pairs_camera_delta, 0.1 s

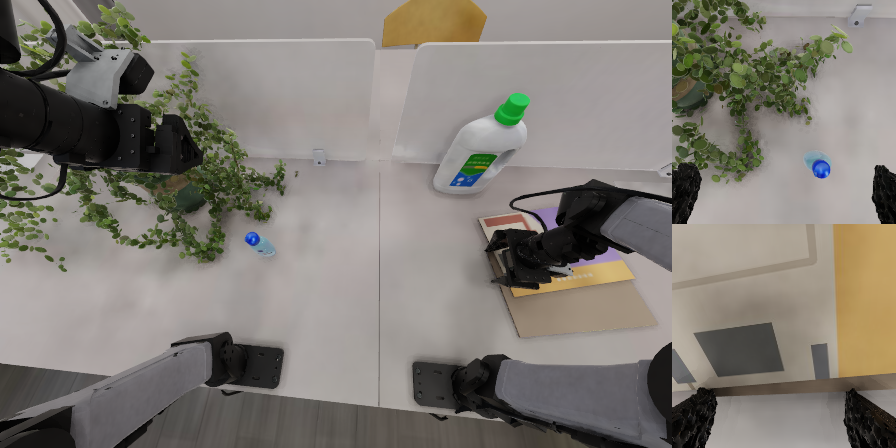R 356 92 528, -12 38 92, -7 92 -39, 71. L -242 -97 334, 10 -5 99, 99 7 -10, 94. Camera 549, -5 -44 -90

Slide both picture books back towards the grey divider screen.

R: position x=+49 y=+9 z=-2 rotation rx=-3.4 ry=+4.1 rz=-2.7 grip=-1
